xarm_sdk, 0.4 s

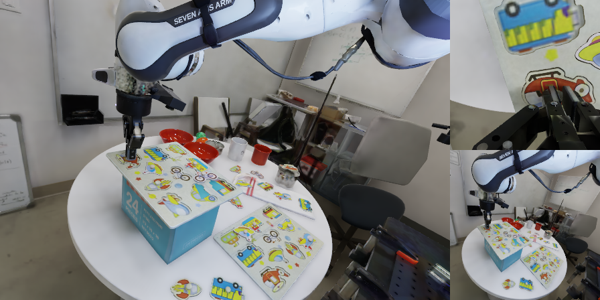R 727 269 186, 0 0 -100, -97 23 0, 11. Camera 254 499 485, 56 -72 -42, -69 -68 24
arm.set_servo_cartesian([727.0, 268.5, 186.0, 180.0, 0.0, -103.4])
arm.set_gripper_position(109)

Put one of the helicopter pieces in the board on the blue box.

arm.set_servo_cartesian([727.0, 268.6, 184.9, 180.1, 0.0, -103.3])
arm.set_gripper_position(295)
